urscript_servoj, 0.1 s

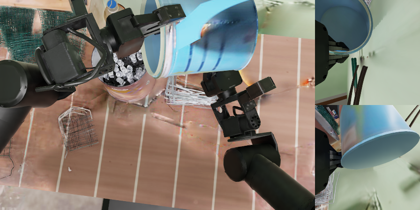R joints -18 -14 65 -55 -67 -49 16, 476 -15 168, 84 52 16, 52 -70 -49, 0. L joints -7 41 -17 -120 133 25 26, 441 56 383, 54 -82 -19, 4 -20 98, 14. Camera 165 23 984, 18 7 -98, 14 -99 -4
servoj([-0.3165, -0.2443, 1.1307, -0.9599, -1.1720, -0.8601, 0.2821]) # right
rq_move(255) # right
servoj([-0.1264, 0.7209, -0.2999, -2.0957, 2.3196, 0.4372, 0.4485]) # left
rq_move(223) # left

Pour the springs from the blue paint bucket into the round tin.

servoj([-0.3019, -0.2323, 1.1113, -0.9673, -1.2276, -0.8473, 0.3191]) # right
servoj([-0.1803, 0.6990, -0.3371, -2.1153, 2.3090, 0.3970, 0.5491]) # left
rq_move(255) # left
